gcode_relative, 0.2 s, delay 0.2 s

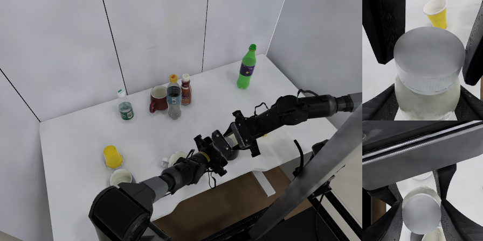R 148 -10 237, 27 56 -79, 95 -3 30, 38. L 168 5 174, 39 -71 -58, -92 -22 -33, 55. Camera -176 293 921, 54 -24 -81, -40 -92 0

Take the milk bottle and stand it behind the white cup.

T1 G91 G1 X0.3 Y0.5 Z0.5 A0.2 B0.0 C-0.1 S57.1
T2 G91 G1 X-0.6 Y0.1 Z-0.9 A0.2 B0.1 C-0.1 S44.5
